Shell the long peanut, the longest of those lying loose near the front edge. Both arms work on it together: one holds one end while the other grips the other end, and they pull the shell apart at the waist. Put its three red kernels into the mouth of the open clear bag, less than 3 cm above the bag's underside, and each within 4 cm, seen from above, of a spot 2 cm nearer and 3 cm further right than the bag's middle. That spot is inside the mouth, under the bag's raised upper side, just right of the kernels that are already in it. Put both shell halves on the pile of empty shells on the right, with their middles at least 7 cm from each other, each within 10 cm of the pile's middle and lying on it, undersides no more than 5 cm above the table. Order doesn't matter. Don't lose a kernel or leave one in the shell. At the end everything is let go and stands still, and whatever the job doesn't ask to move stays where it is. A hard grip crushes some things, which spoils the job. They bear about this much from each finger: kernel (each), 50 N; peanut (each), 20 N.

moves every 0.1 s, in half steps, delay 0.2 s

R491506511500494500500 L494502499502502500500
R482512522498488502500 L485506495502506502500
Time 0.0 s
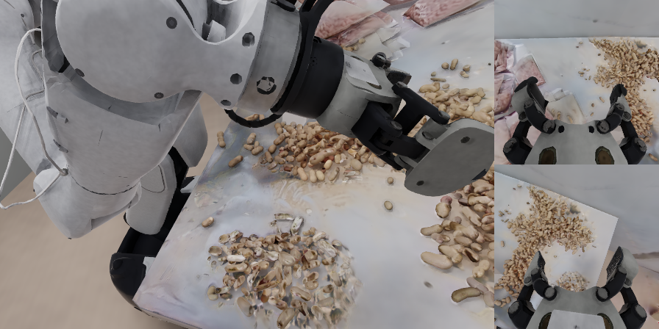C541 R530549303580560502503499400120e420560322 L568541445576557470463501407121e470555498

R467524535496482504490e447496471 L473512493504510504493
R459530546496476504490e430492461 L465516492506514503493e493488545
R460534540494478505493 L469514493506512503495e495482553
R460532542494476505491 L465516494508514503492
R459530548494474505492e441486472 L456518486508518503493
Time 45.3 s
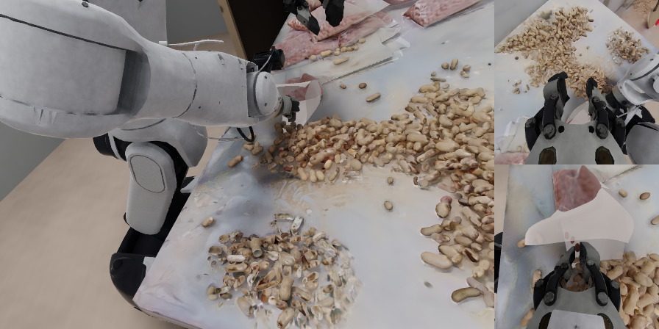C541 R493611416523567571595500469007e453517316 L520556390529566431408500462034e491514512

R506514516
R503512510
R503506506498500500514
R500504502498500500513
R500502500500500500510e494508497
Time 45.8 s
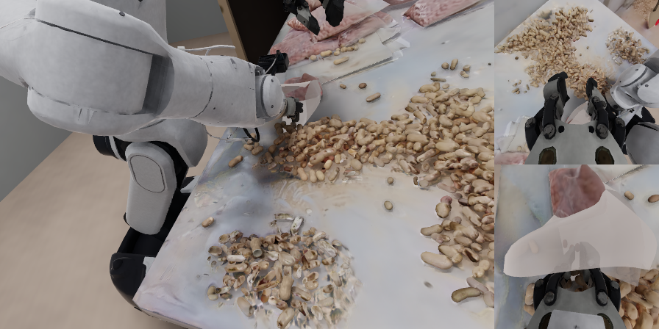C541 R494614419523567571595500469009e455520319 L520556390529566431408500462034e491514512

Re493508495
hold
hold
hold
R499492490
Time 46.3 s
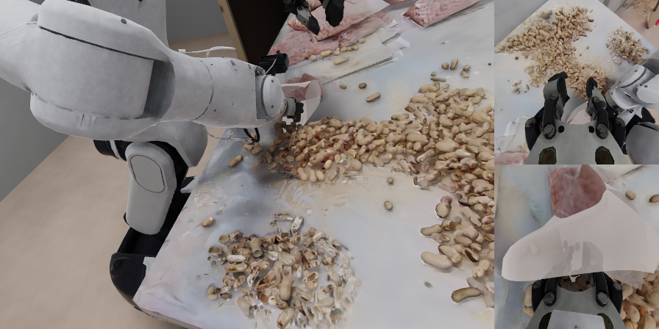C541 R494615420523567571595500469019e454520318 L520556390529566431408500462034e491514512

R496482482
R490466465
R483454451
R484440443
R484432443
R487418447500500498510e436458442
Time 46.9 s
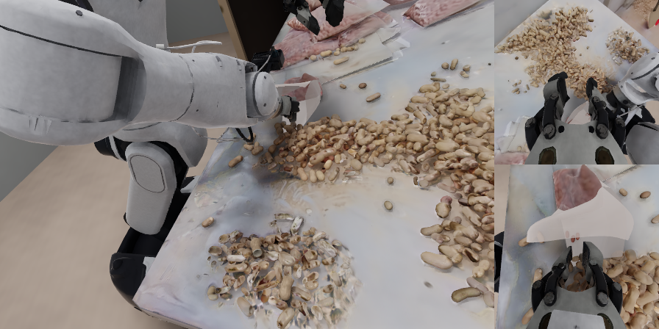C541 R490604409522567571595501469019e446513309 L520556390529566431408500462034e491514512

R487408449500500498510e428460443
R492402457502500498514
R494404458502500498509
R497426468500500496508
R500448478
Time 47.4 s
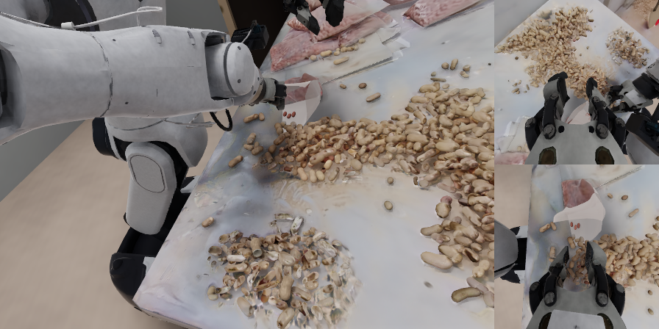C541 R487583397522567571595501470036e433504298 L520556390529566431408500462034e491514512

R497474490e477500490
R502490498e487506495
hold
hold
hold
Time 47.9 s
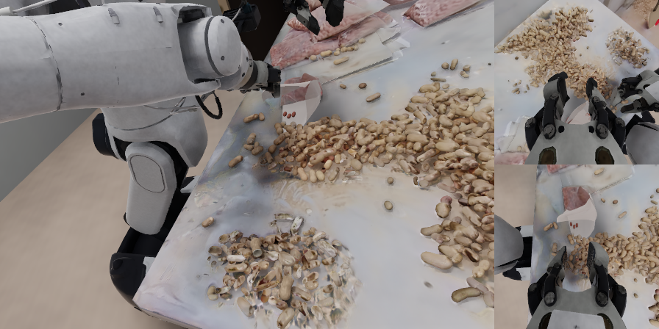C541 R487578395523567571595500469038e427501295 L520556390529566431408500462034e491514512

hold
hold
hold
hold
hold
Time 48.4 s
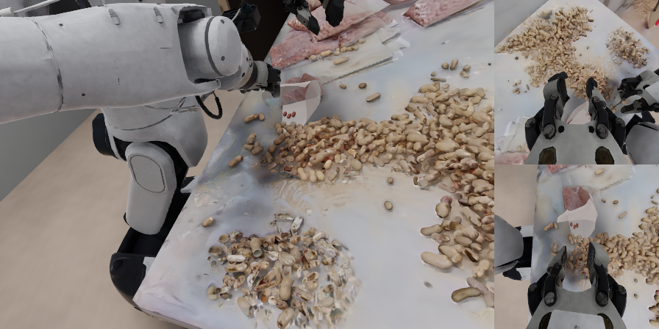C541 R486579395523567571595500470038e427501295 L520556390529566431408500462034e491514512

hold
hold
hold
hold
hold
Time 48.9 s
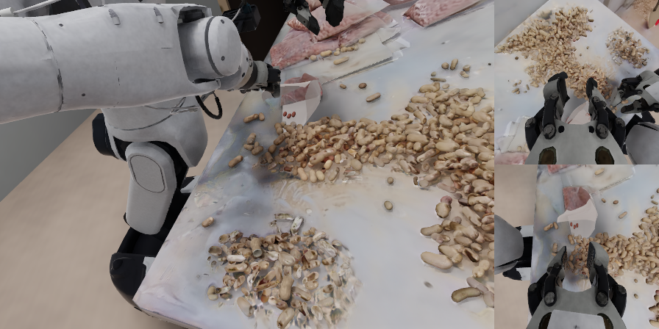C541 R486579395523567571595500470038e427501295 L520556390529566431408500462034e491514512

hold
hold
hold
hold
hold
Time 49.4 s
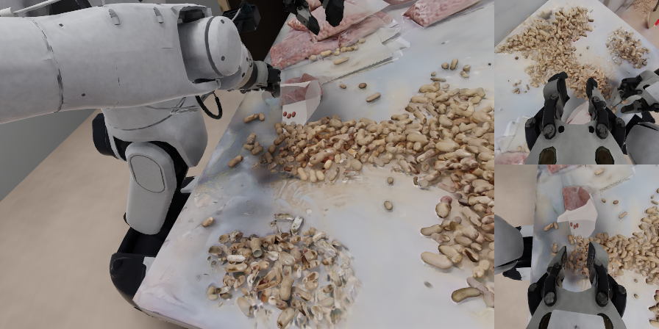C541 R486579395523567571595500470038e427501295 L520556390529566431408500462034e491514512

done
